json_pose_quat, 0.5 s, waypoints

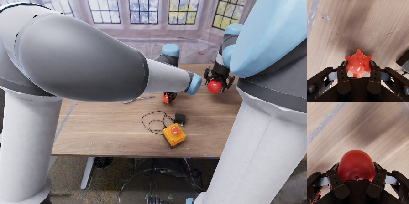R 616 -299 121, 0 0 -100, -67 -74 0, 70. L 618 -56 44, 0 0 -100, -90 -44 0, 43. Camera 41 8 630, 68 2 -73, 1 -100 -2
{"right": {"position": [0.616, -0.299, 0.121], "rotation": [0.002, 0.934, -0.359, -0.001], "gripper": 0.070}, "left": {"position": [0.618, -0.056, 0.044], "rotation": [0.001, 0.848, -0.530, 0.001], "gripper": 0.043}}

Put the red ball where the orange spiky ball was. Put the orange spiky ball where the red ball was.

{"right": {"position": [0.616, -0.298, 0.121], "gripper": 0.030}, "left": {"position": [0.617, -0.057, 0.042], "rotation": [0.002, 0.848, -0.530, 0.001], "gripper": 0.011}}
